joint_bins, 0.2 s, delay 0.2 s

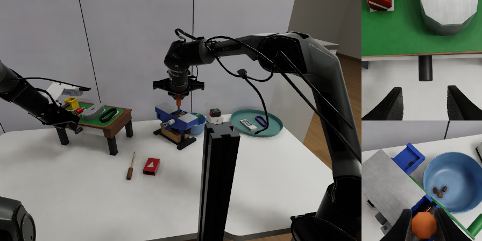R joints 42 121 -101 -41 54 71, 465 -51 196, 63 -11 -77, -19 -98 -1, 17. L joints 14 105 -62 -41 31 71, 425 319 137, 50 -25 -83, -45 -89 -1, 35. Camera -224 70 498, 85 -16 -50, -18 -98 0

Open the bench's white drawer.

128 128 130 127 126 130 0 128 128 128 128 128 128 91
